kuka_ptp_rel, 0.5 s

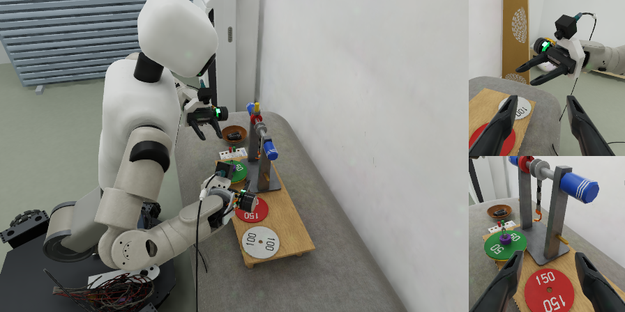R joints 24 -50 -13 -41 41 31 6, 198 -158 244, 61 77 -20, 79 -61 3, 46. L joints -41 43 -62 -43 -55 -1 11, 158 -27 292, 15 -99 -3, -97 -15 19, 45. Camera 41 -712 827, 19 73 -66, 97 -25 0

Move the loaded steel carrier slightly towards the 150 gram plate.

L: PTP_REL {A1 -2.14, A2 -1.33, A3 -3.83, A4 16.18, A5 8.19, A6 -8.42, A7 -12.72}
L: GRIP(45.2)
